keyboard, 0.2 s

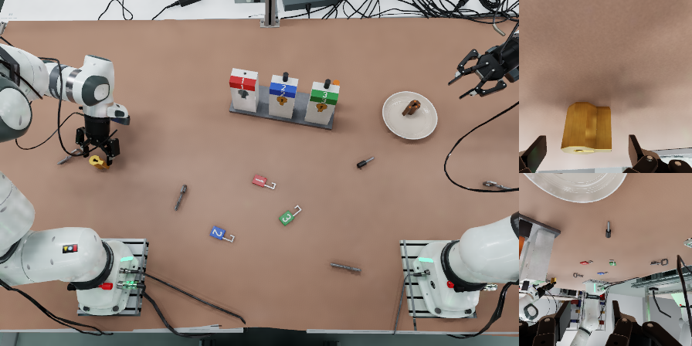R 561 781 516, -78 48 -41, 49 4 -87, 48. L -583 1002 383, -24 70 -67, 94 0 -34, 89. Camera 1043, -2 95 32, 100 2 0

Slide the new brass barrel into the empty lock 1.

R> s1
